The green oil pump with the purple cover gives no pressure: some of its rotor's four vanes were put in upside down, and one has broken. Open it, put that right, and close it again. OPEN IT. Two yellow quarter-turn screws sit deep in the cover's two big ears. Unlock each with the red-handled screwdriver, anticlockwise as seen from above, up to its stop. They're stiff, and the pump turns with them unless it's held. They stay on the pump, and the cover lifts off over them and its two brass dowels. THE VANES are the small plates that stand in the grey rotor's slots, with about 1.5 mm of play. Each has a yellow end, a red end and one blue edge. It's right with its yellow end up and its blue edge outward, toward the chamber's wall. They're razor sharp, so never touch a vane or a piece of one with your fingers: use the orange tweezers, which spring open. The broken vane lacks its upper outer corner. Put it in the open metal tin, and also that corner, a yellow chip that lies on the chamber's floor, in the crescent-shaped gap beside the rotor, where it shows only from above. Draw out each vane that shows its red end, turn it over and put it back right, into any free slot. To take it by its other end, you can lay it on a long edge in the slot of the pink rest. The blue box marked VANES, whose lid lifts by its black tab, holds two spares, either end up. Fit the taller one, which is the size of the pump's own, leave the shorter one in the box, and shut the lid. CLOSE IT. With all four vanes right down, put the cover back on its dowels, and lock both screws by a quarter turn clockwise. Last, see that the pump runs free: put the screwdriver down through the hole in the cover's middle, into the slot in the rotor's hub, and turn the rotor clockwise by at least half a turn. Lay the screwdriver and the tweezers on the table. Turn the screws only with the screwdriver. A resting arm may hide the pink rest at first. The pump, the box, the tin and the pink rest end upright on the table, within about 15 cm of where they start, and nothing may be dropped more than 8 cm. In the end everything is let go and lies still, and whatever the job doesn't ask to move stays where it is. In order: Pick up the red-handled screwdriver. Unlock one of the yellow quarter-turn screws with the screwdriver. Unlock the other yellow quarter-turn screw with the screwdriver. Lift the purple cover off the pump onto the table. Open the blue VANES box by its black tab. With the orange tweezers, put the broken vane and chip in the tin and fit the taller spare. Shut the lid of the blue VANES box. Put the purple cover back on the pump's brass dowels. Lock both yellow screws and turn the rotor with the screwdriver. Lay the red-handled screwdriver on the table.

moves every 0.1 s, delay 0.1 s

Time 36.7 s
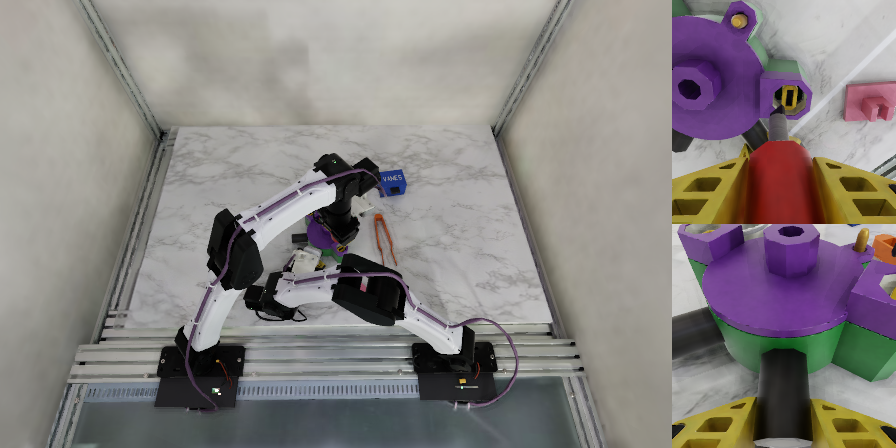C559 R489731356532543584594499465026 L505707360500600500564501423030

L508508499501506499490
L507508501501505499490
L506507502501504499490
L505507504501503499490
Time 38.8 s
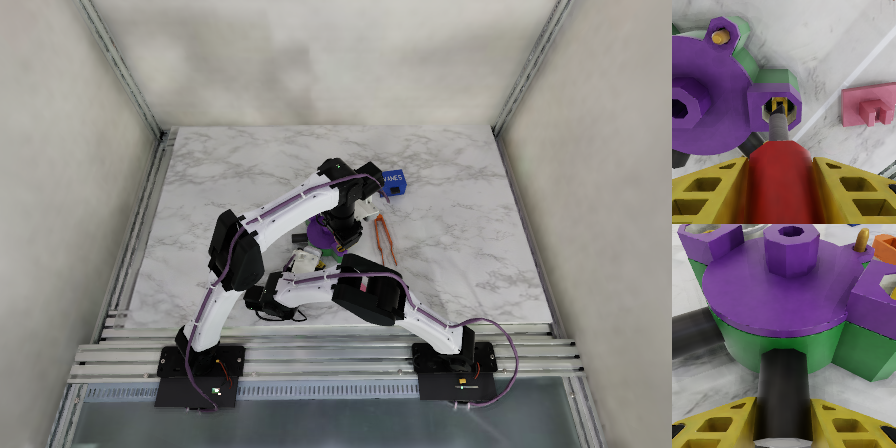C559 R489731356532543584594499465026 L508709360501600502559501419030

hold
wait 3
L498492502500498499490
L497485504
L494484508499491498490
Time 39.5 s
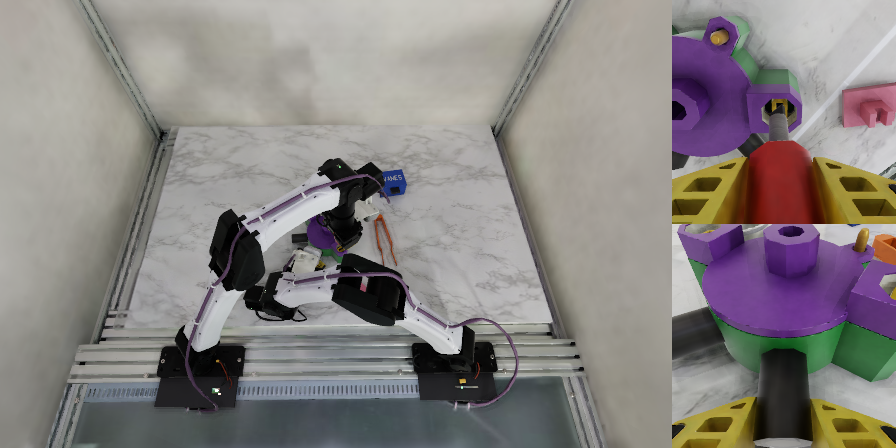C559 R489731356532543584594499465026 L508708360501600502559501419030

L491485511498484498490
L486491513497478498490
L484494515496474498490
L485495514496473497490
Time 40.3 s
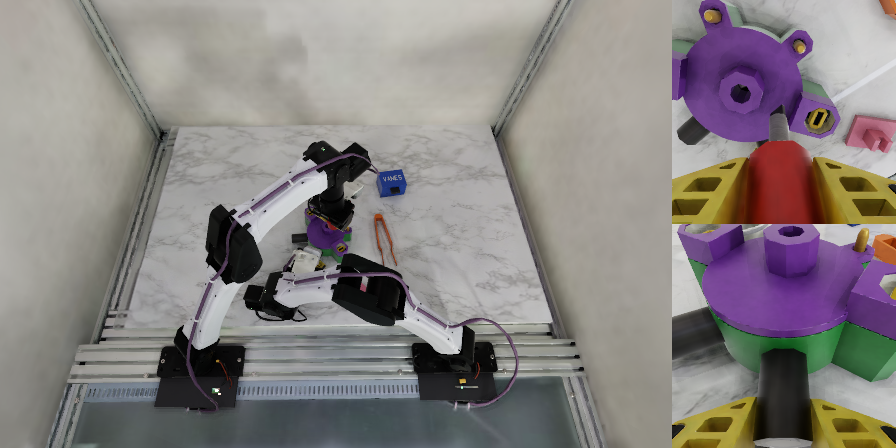C559 R489731356532543584594499465026 L502704370504600503585498448030

L492495511496476494490
L493497508495480495490
L496498504496485496490
L497500503496489497490
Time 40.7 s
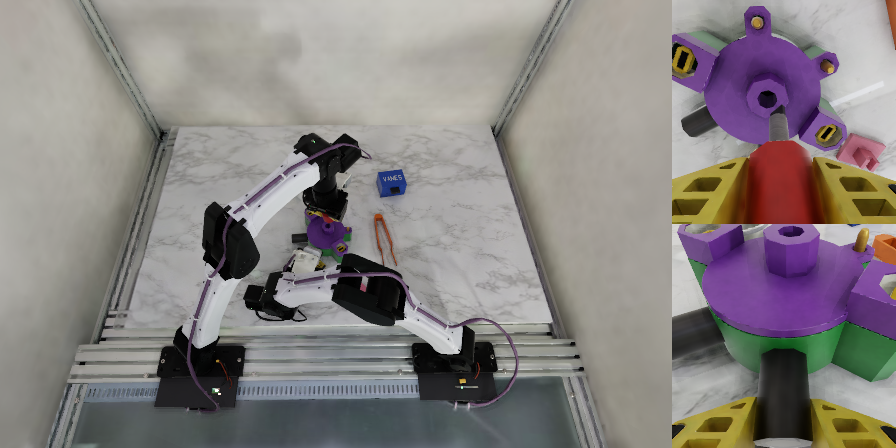C559 R489731356532543584594499465026 L499703374506600503593495464030

L498502502496492498490
L497505503496493498490
L496506504496493498490
L496503503497494498490
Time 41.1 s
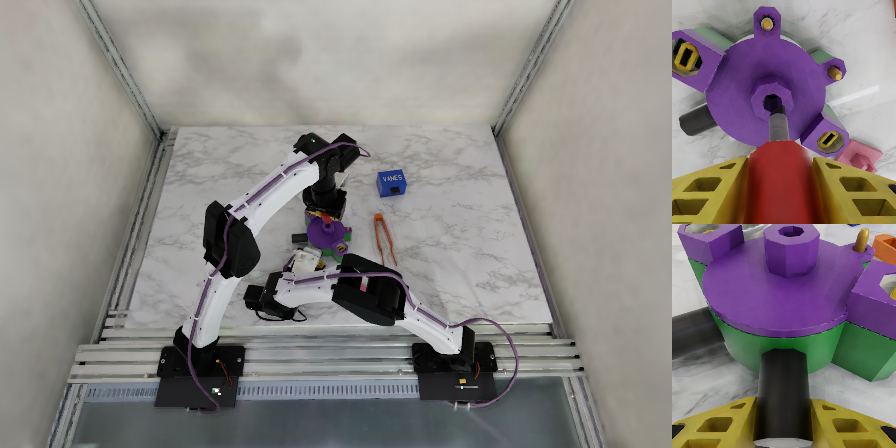C559 R489731356532543584594499465026 L499705375506600501595495468030

L497502502497495498490
L499502500497496498490
L499502500497496498490
L499501500497496498490
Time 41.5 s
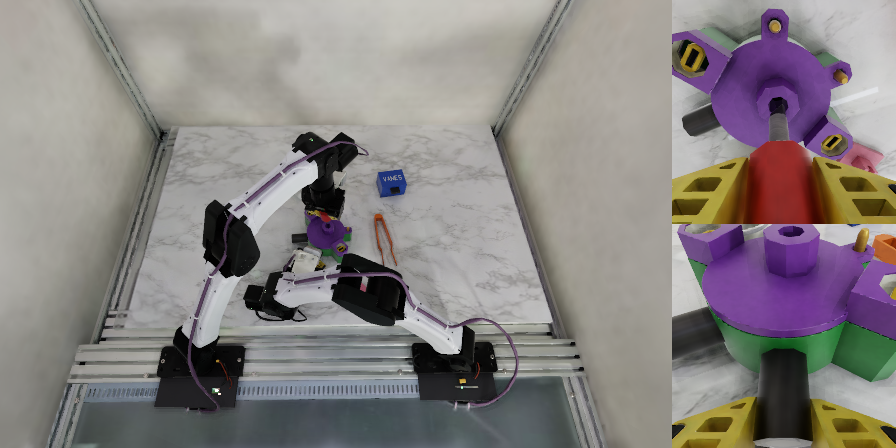C559 R489731356532543584594499465026 L498705375506600501595495469030

L499501500497496498490
L499501500498497498490
hold
hold
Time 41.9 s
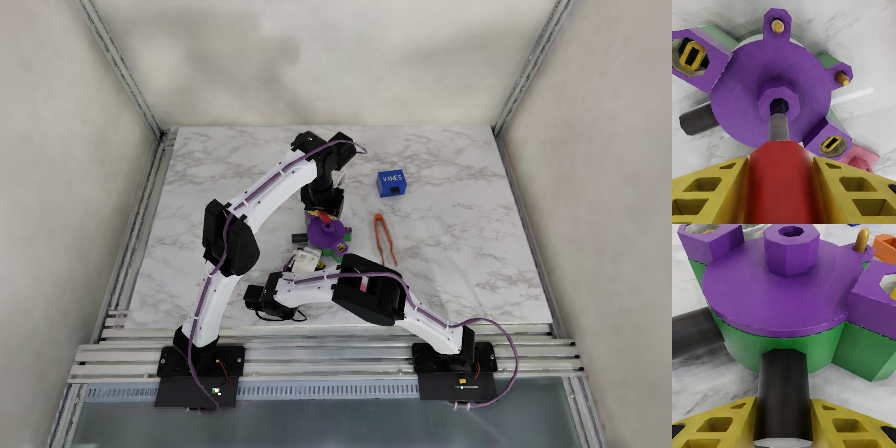C559 R489731356532543584594499465026 L498705376507600499596493472030

hold
hold
hold
hold
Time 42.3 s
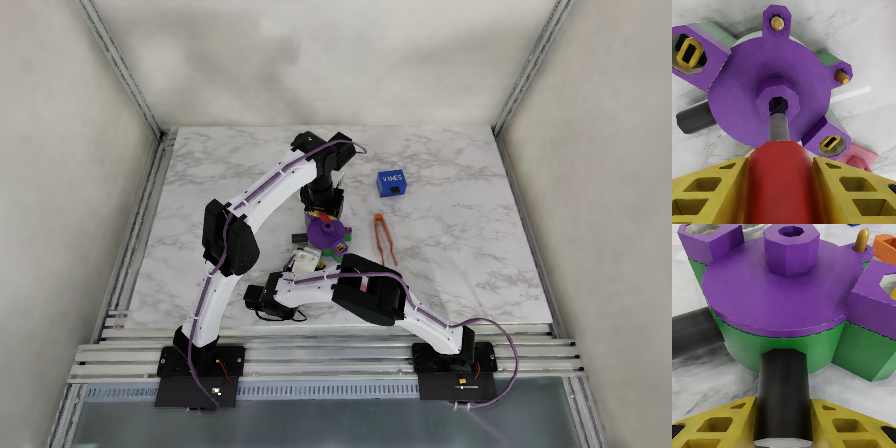C559 R489731356532543584594499465026 L498706375507600498596492472030

L501498501
L501497501
L501497501
L502497500501502500490
L502497499501503500490
L502497499501503500490
L502497499
L502500499
L502503499500502501490
L502505499500502502490
L502508499499502502490
L502511499498502503490
L501513500498502503490
L501515500497502504490
L501515500497502503490
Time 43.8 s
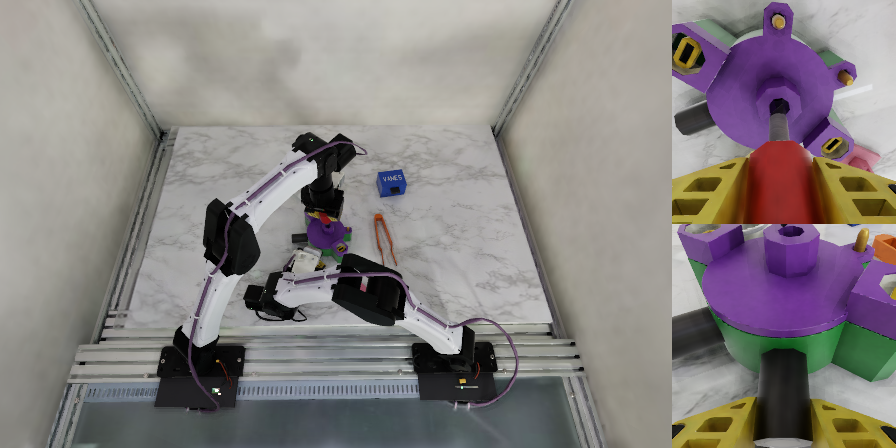C559 R489731356532543584594499465026 L498708375506600497596493472030

L502514500498502503490
L502513499498502503490
L502514499498502503490
L501515500497502504490
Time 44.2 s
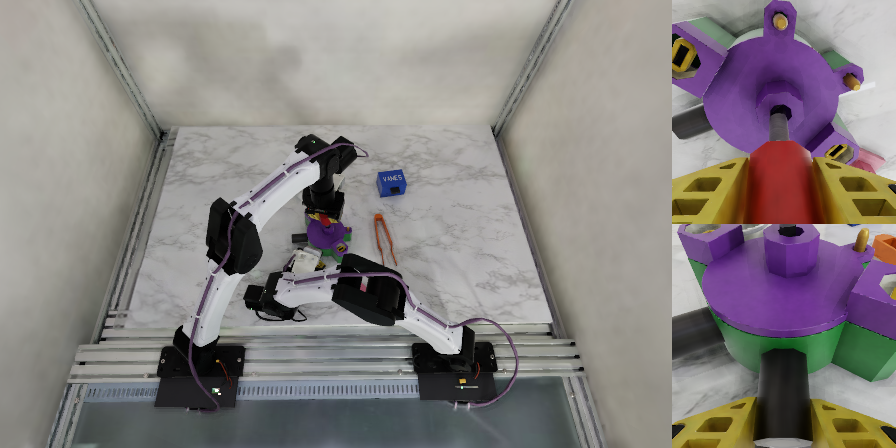C559 R489731356532543584594499465026 L498710375505600496596494473030

L501517500497502504490
L501517500497502504490
L500514499497502504490
L500513499497502503490
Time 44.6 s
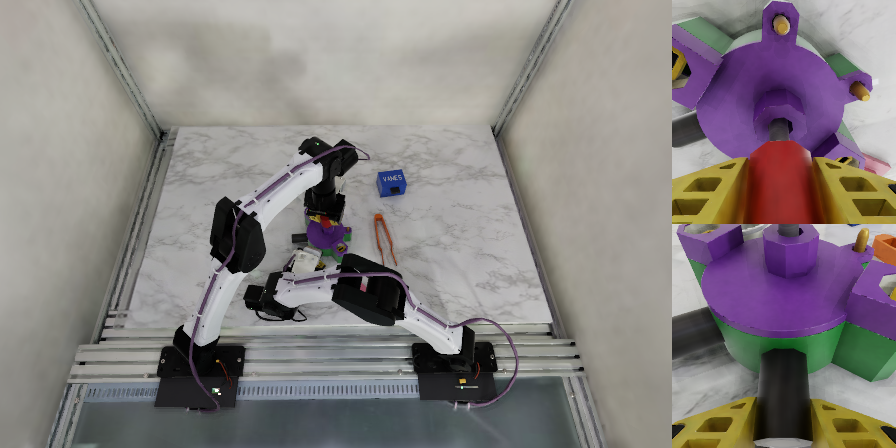C559 R489731356532543584594499465026 L498714375503600493596495473030

L501513499497502504490
L501512498497502503490
L501510498498502503490
L500510498498502503490
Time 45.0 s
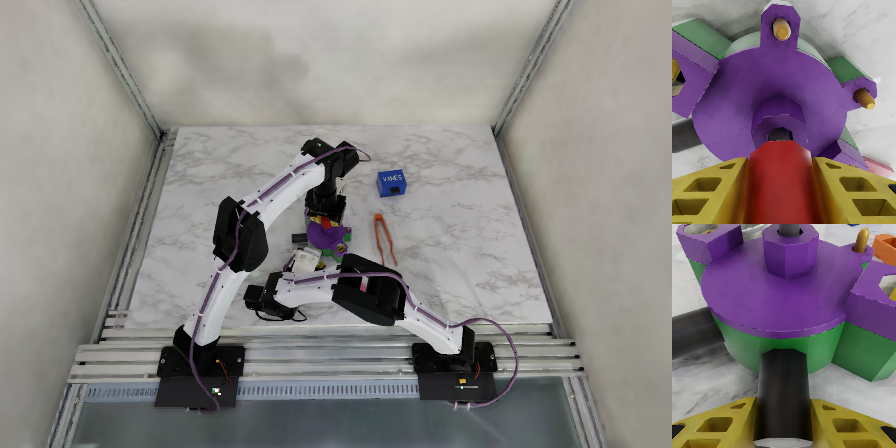C559 R489731356532543584594499465026 L498715376503600492596495473030

L500510497498502503490
L500510498498502503490
L499510498498502503490
L499510498498502503490
L499510498498502503490
L499510498498502503490
L500500500500500500490
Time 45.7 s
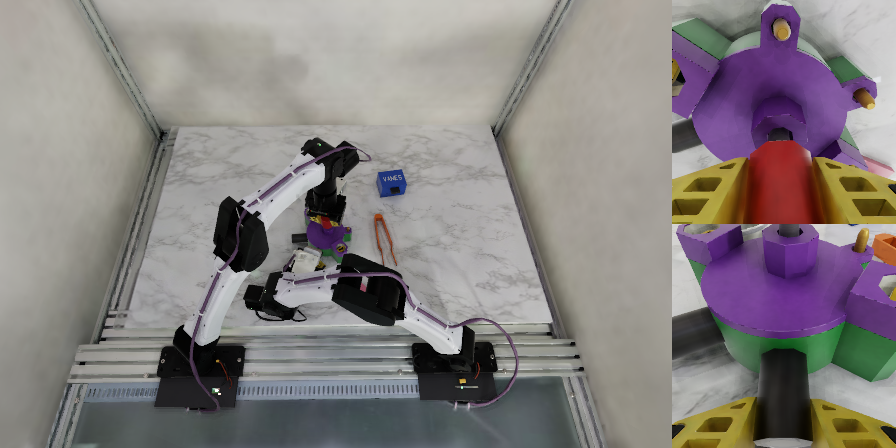C559 R489731356532543584594499465026 L498715376502600492596496473030

hold
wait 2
L500501500500500500523
L500501500500500500523
L500501500500500500520
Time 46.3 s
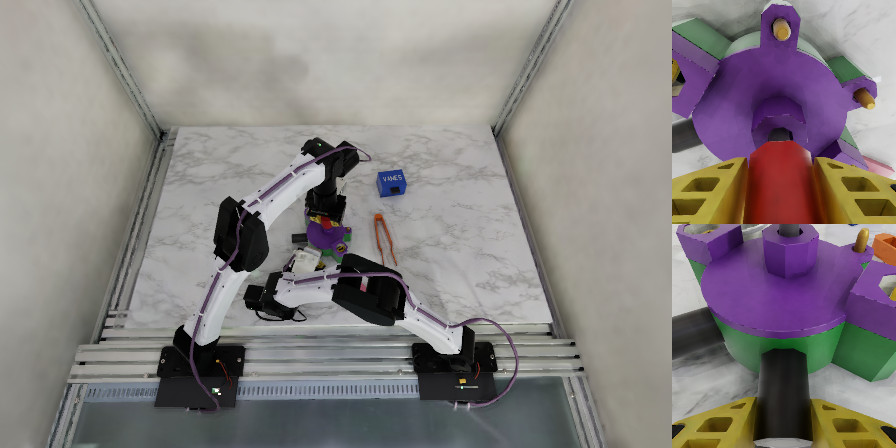C559 R489731356532543584594499465026 L498715376502600492596496473051

hold
hold
hold
L499500500501518499500
L499500500501536498500
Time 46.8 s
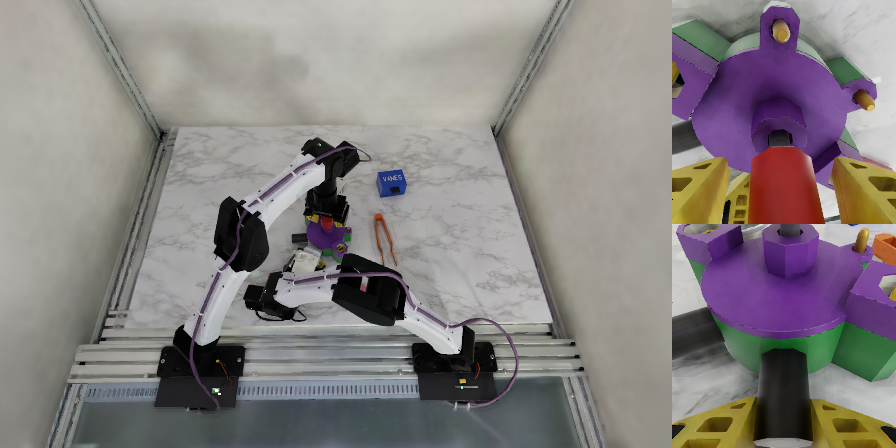C559 R489731356532543584594499465026 L499715376502600492595495470051

L499499500502552497500
L499499500502559496500
L500499500503563496500
L499499500503565496500
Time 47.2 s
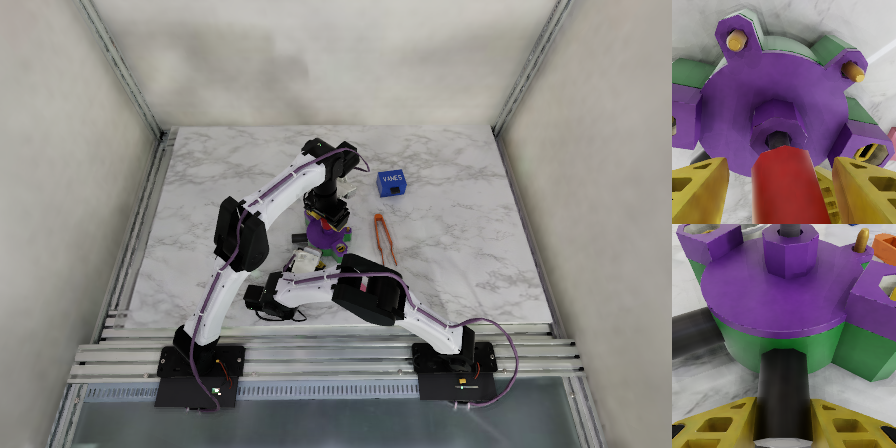C559 R489731356532543584594499465026 L498715376502600493569493428051

L499499500503566496500
L499499499503567496500
L500498499503555498500
L500498499504542500500
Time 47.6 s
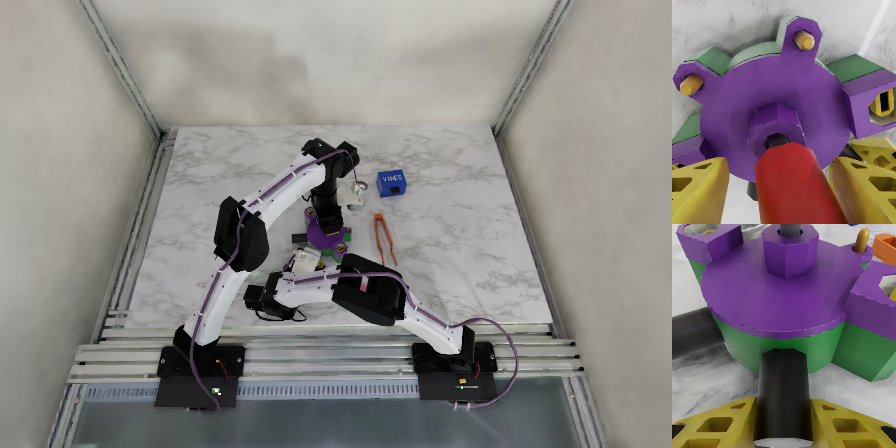C559 R489731356532543584594499465026 L498716375503600493515493401051

L501497499505532501500
L502497499505528501500
L502496499506526501500
L502493500507524501500
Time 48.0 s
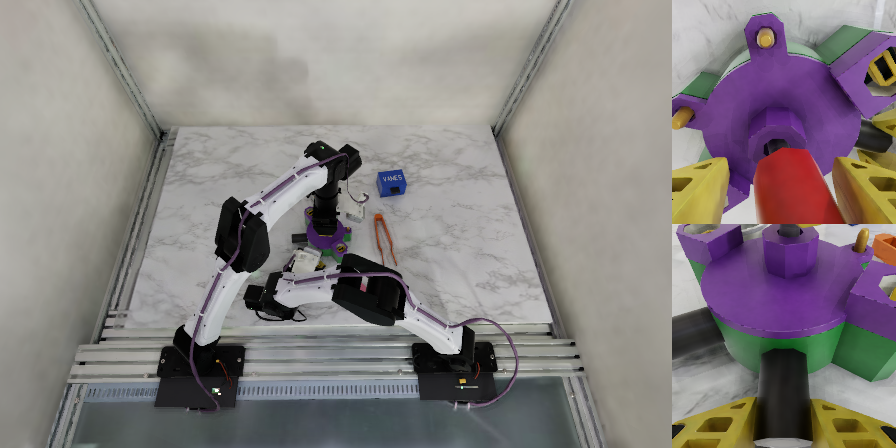C559 R489731356532543584594499465026 L498717375500600495487495401051

L501491500506517500500
L502486501505511499500
L502483501505507498500
L501482501504504498500
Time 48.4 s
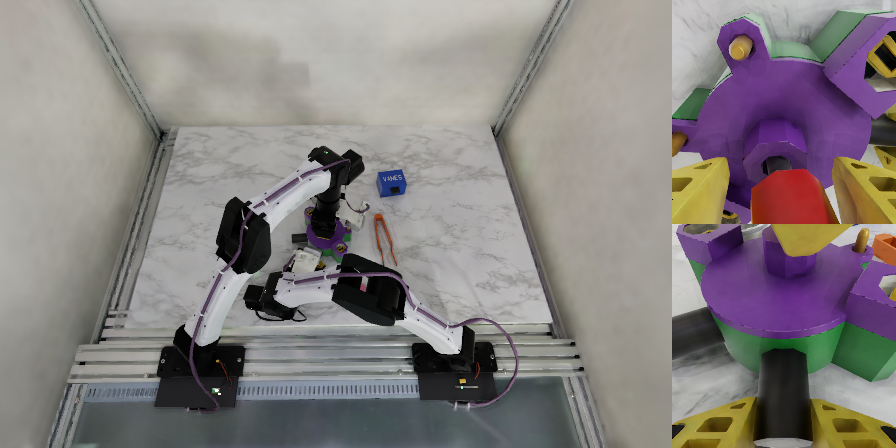C559 R489731356532543584594499465026 L498720375497600497475496403051

L502482500504503497500
L502482499504502497500
L502482499503502497500
L501484499503501498500
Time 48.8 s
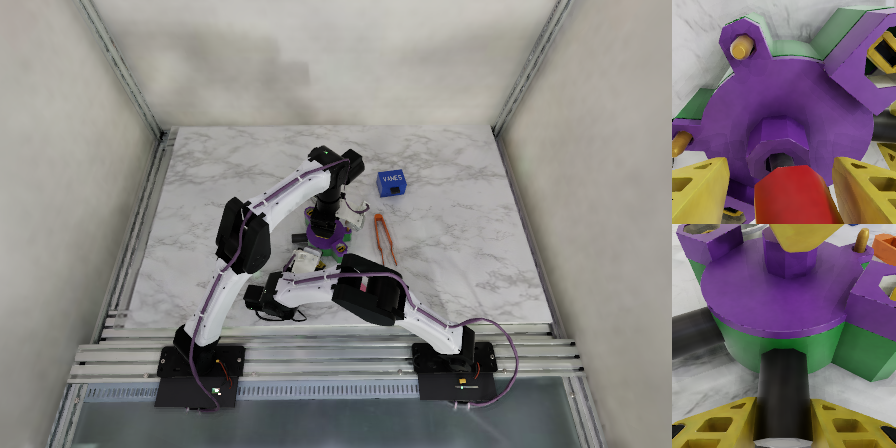C559 R489731356532543584594499465026 L498718375498600499473498404051

L500490499
L499496500
hold
hold
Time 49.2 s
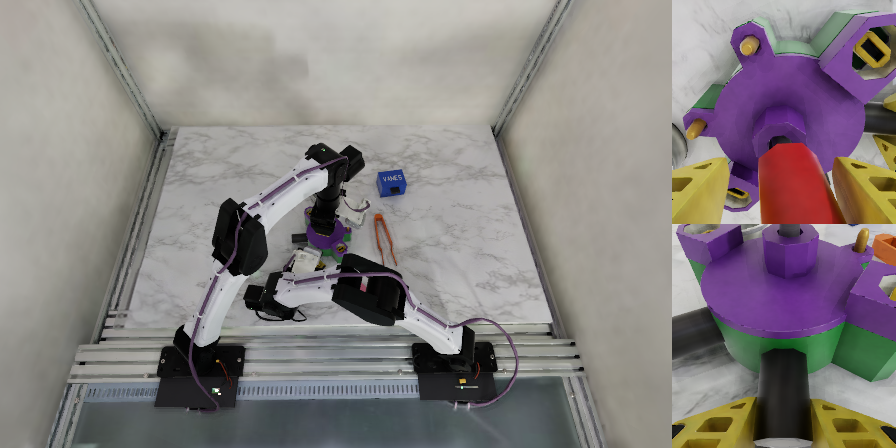C559 R489731356532543584594499465026 L498715375499600501472501404051

hold
L499501499499500500460
L499501499499500500460
L499501499499500500468
L499501499499500500472
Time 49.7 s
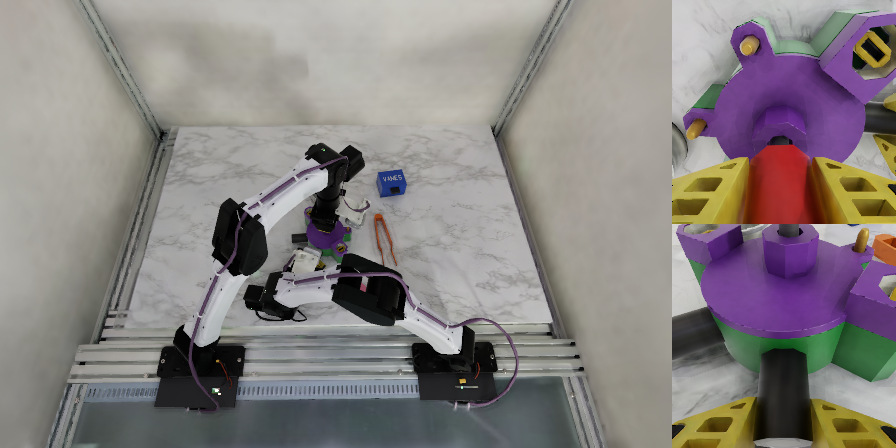C559 R489731356532543584594499465026 L498715375499600501472501404030

L499501499499500500472
L499501499499500500472
L501492498
L502484497501500499490
L502475498502500497490
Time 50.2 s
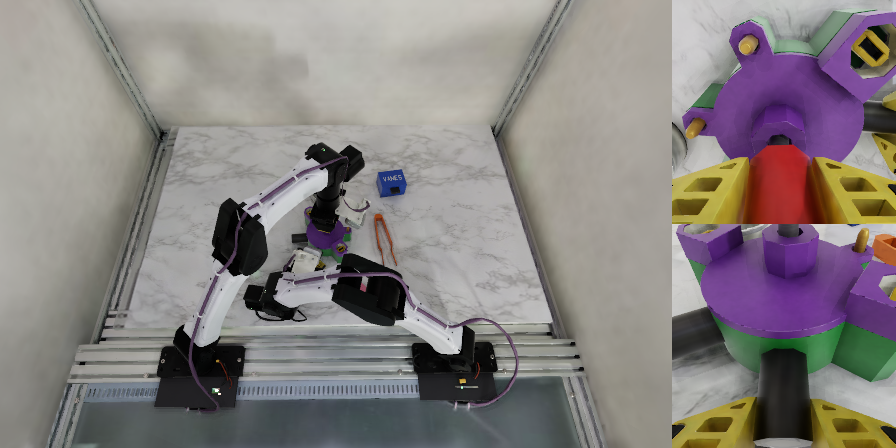C559 R489731356532543584594499465026 L498713375500600501472501404030

L502472498504500496490
L502469498505500495490
L502466498506500494490
L503470499506500494490
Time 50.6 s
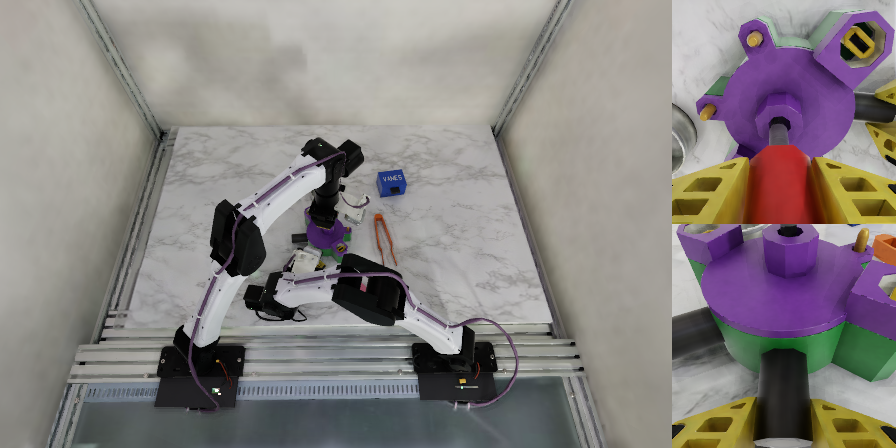C559 R489731356532543584594499465026 L498708375502600504472504404030

L504475499505500495490
L504481500504500496490
L504484500503500497490
L509489493502497497490
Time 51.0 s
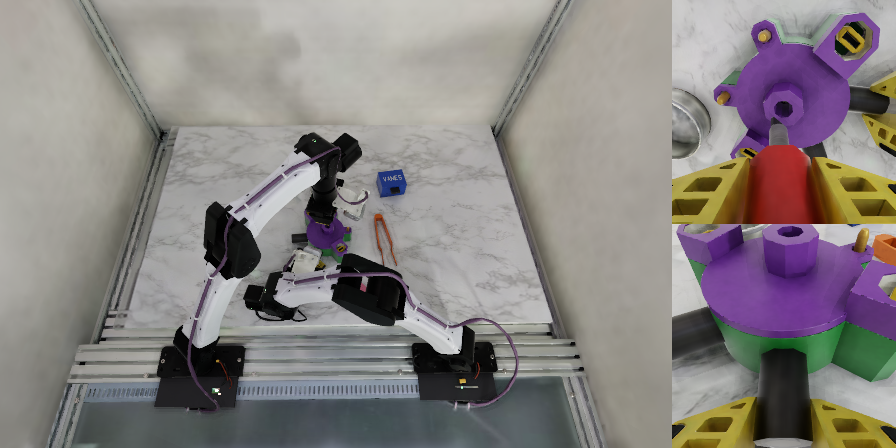C559 R489731356532543584594499465026 L498703375505600507472508404030

L513493486501495498490
L518499477499492499490
L519504472498489499490
L517507473497487500490
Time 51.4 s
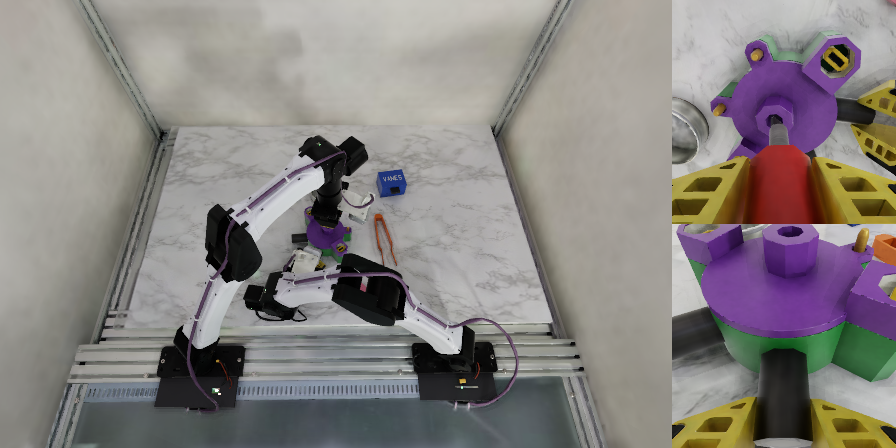C559 R489731356532543584594499465026 L502703369504600506474507404030

L511504484499489499490
L510503490500489498490
L508504492500490498490
L510504492500491498490
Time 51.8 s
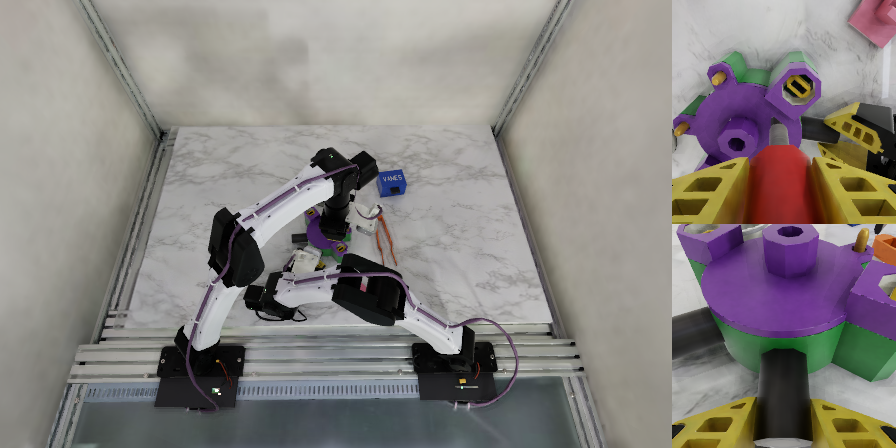C559 R489731356532543584594499465026 L504706363501600502481503402030

L512503492501493498490
L512502494502494497490
L510504496501495498490
L508505499501496498490
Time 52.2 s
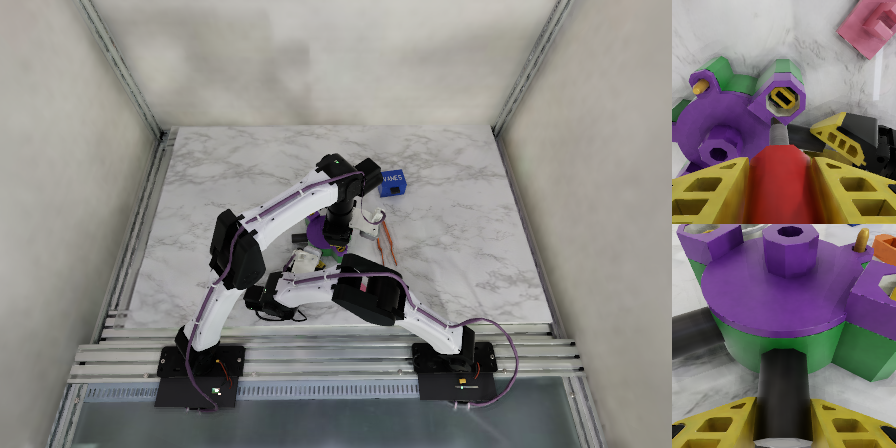C559 R489731356532543584594499465026 L506707360500600501483501401030

L509505500501496498490
L509507499501497499490
L509507499501497499490
L508507500501497499490
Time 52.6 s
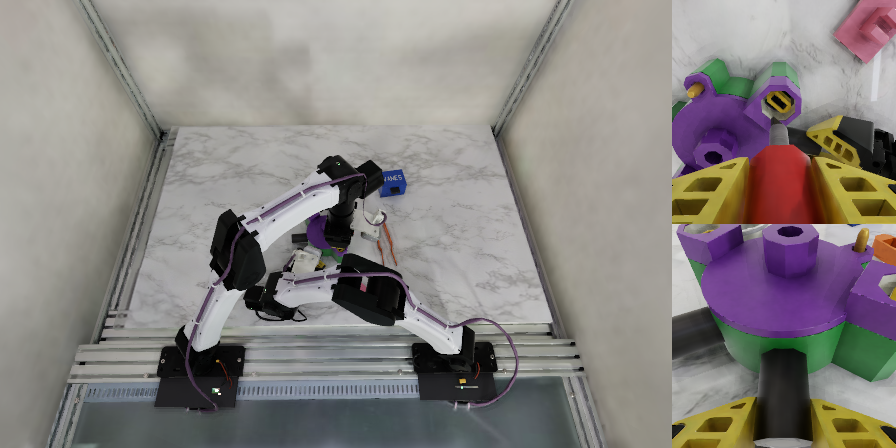C559 R489731356532543584594499465026 L506707359500600501484501401030

L506507502501497499490
L506507503501497499490
L506507503501497499490
L505506502
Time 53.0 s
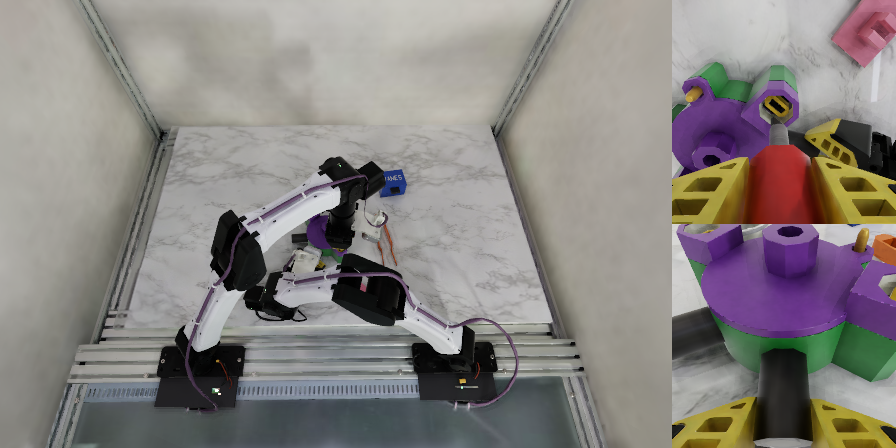C559 R489731356532543584594499465026 L507708360501600502485502401030

L504506501
L502505501
L501504501
L500504500
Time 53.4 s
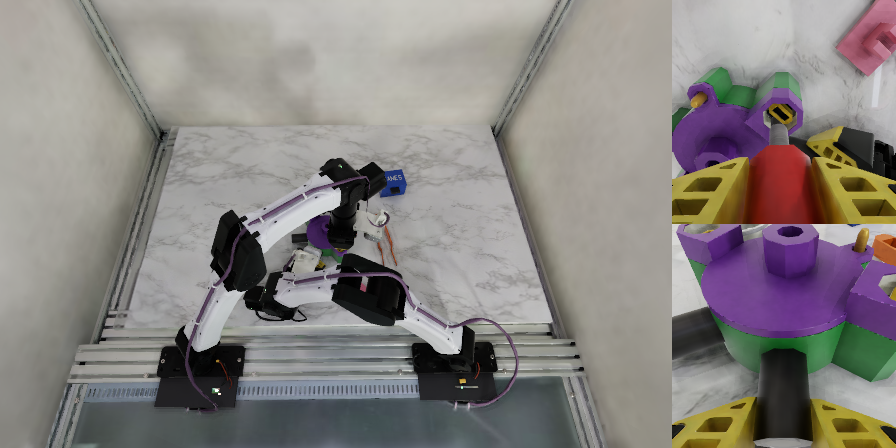C559 R489731356532543584594499465026 L508708360502600503487503401030

L499503500
L499503500
L499503500
L499502500
L499502500
L499502500
L499502500
L499502500
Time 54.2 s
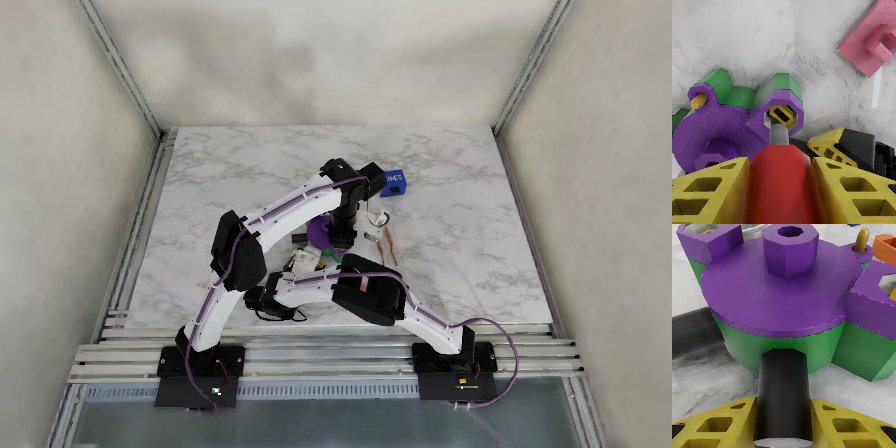C559 R489731356532543584594499465026 L508709360501600503487503401030

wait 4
L499500499
L498500499500500501490
L498500499
L498500499
L498500499
L498500498
L498500499
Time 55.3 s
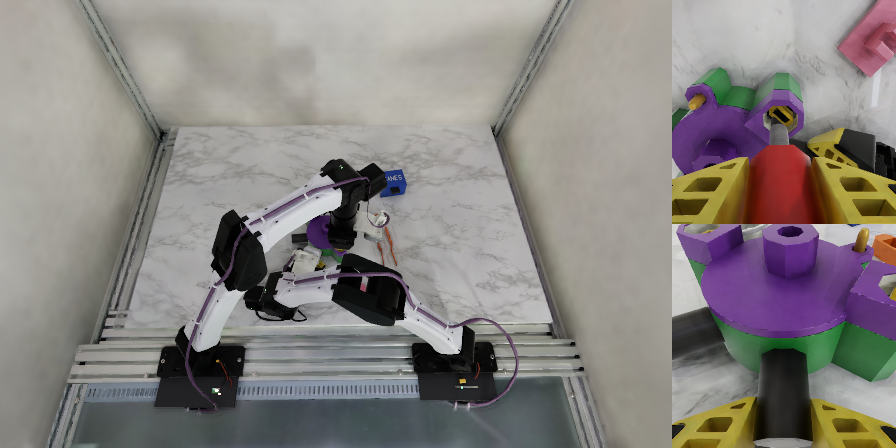C559 R489731356532543584594499465026 L508709360501600502487502401030

hold
L500498500
L500498500
L500498500
L500498500
L500498500
L500498500
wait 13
L501499500
L501500501
hold
hold
L501503501500500500490
L501506501499500501490
L501509501
L501512501498500502490
L501512501498500502490
L500515501498500503490
L500517501497500504490
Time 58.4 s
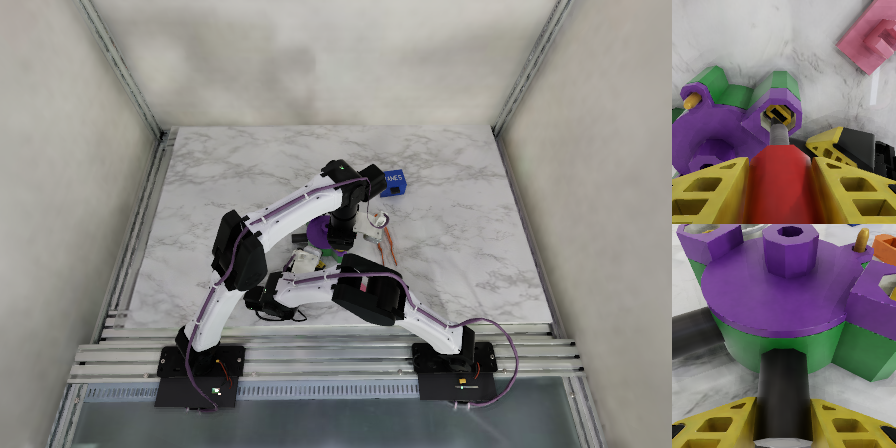C559 R489731356532543584594499465026 L508710360500600502487502401030

L500516501497500504490
L500514500498500503490
L499512499498500503490
L499510499
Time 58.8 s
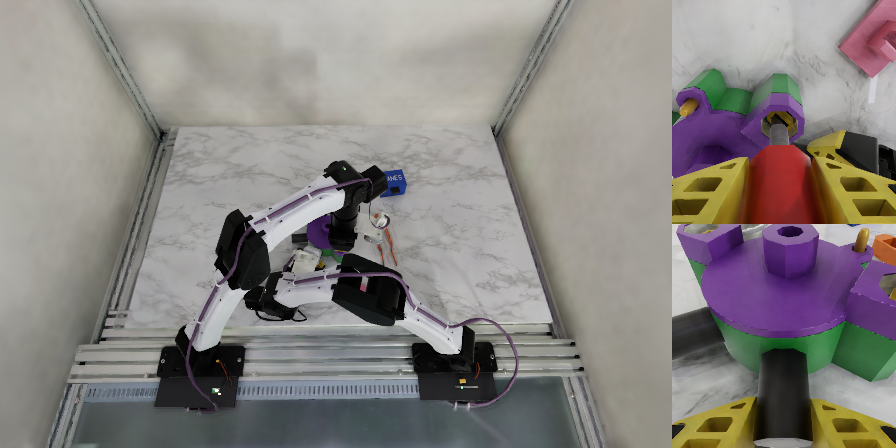C559 R489731356532543584594499465026 L508712360499600501487501401030

L499510499
L499510499
L499509499
L499507499
L499504499
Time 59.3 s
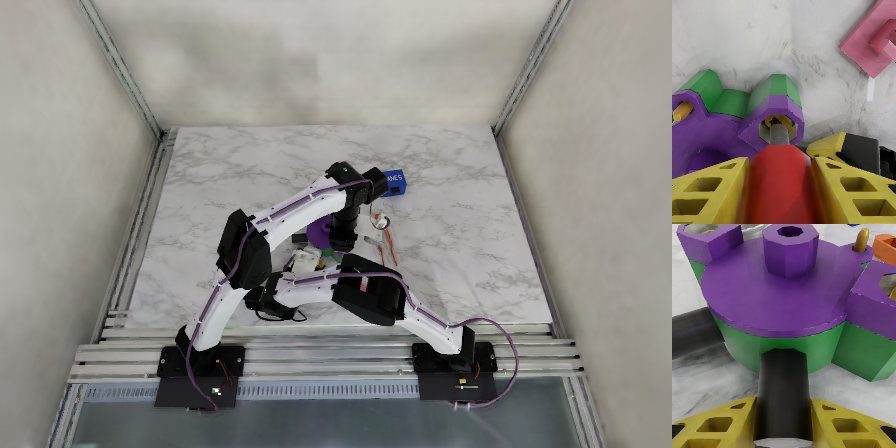C559 R489731356532543584594499465026 L508714360497600500487499401030

L499502499
L499502500
hold
L499502500
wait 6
L500501499500481500490
L500501499501462500490
L500502500501446500490
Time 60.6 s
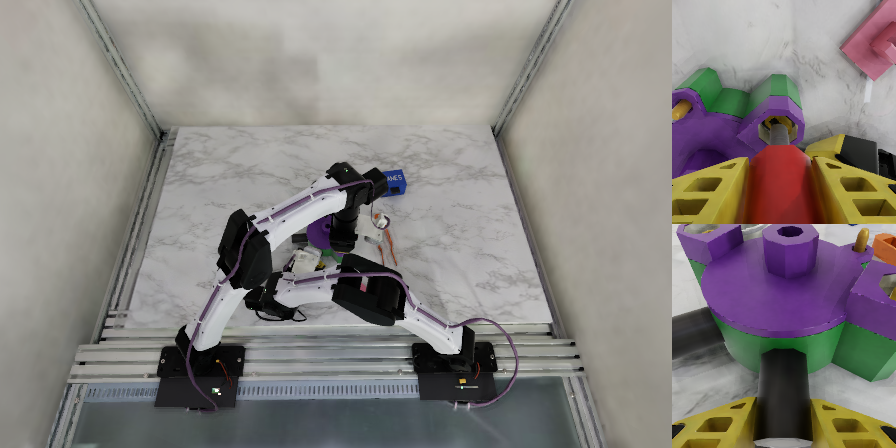C559 R489731356532543584594499465026 L508714360497600500498500400030

L500502500501438500490
L499502499501432500490
L499501499501430500490
L499501499501428500490
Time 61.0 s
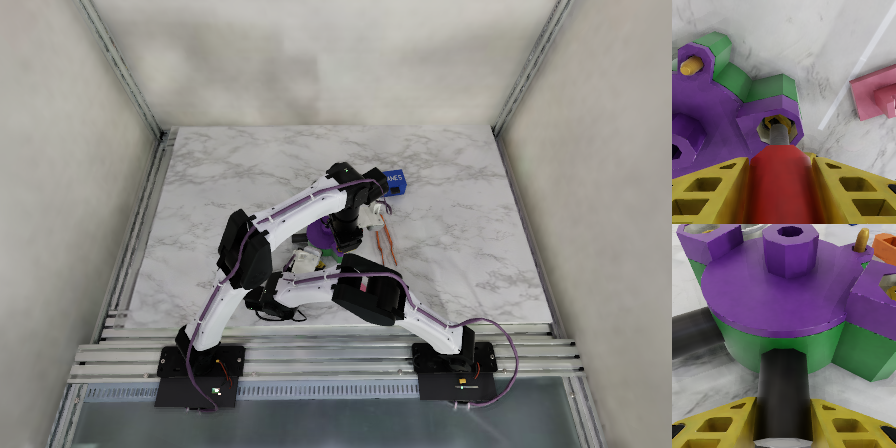C559 R489731356532543584594499465026 L509714360497600500552502414030

L499502499501427500490
L499502498500427500490
L498501498500426500490
L498502498500426500490
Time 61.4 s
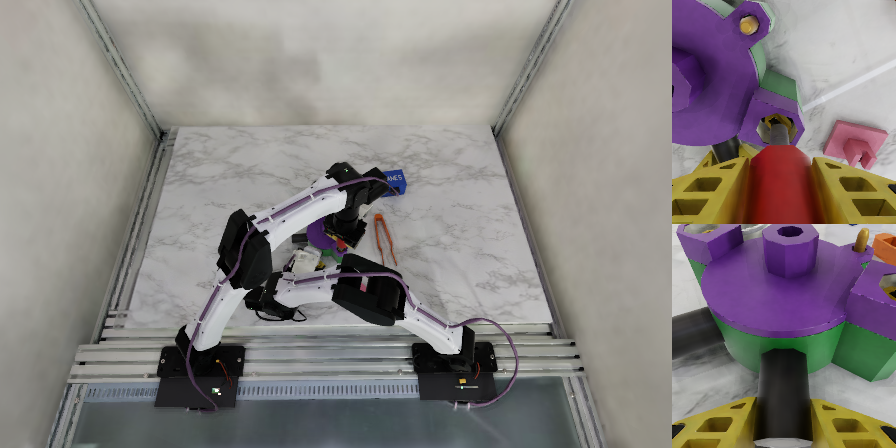C559 R489731356532543584594499465026 L509714361496600500593504463030

L498502498500426500490
L498502497499445500490
L498502497499464500490
L499502497498485500490
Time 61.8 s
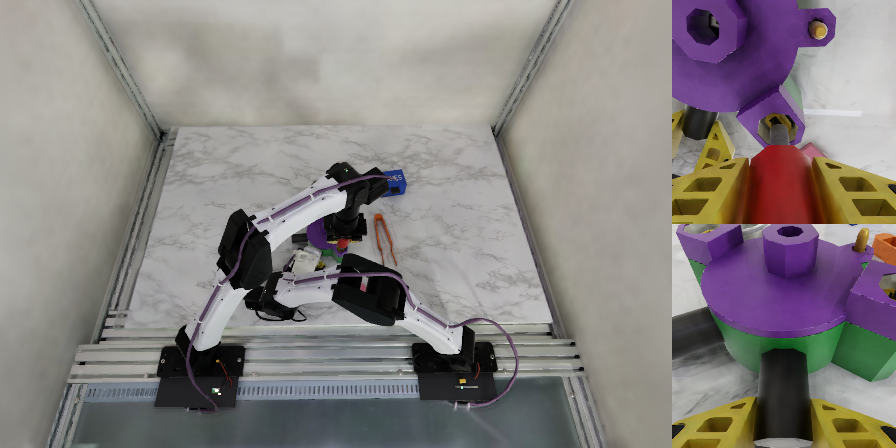C559 R489732356532544584594499465026 L508714362495600501600505506030

L499502496497500499490
L499502496497511499490
L499502496496521499490
L500502496497517499490
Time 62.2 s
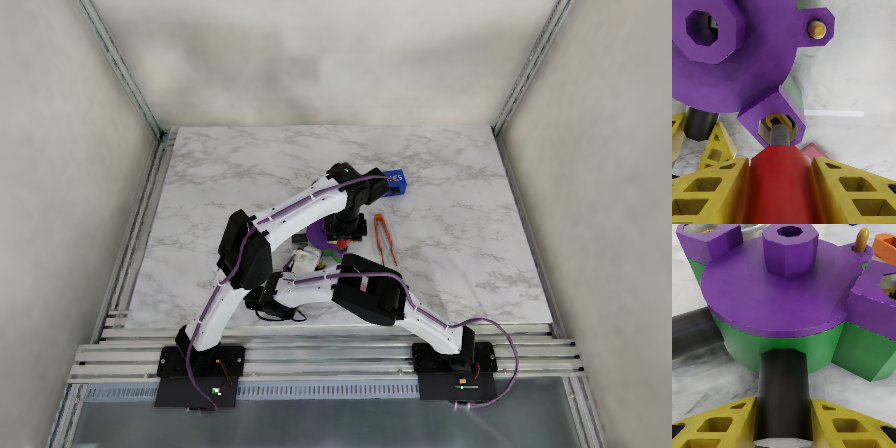C559 R489732356532544584594499465026 L509714362495600501600505498030

L500502496497512500490
L500495496497506500490
L499488497497504500490
L499484497498502498490
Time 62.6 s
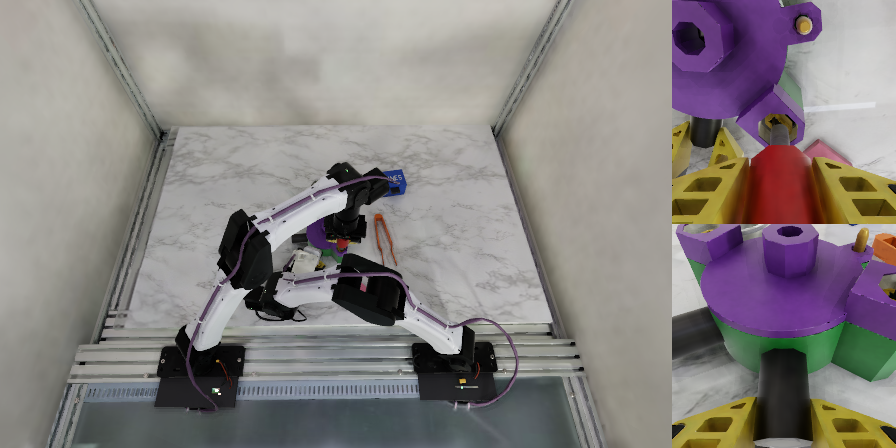C559 R489732356532544584594499465026 L509714361494600500599506490030

L499481497500502496490
L499479497501502495490
L499476497502502494490
L500473497502501494490
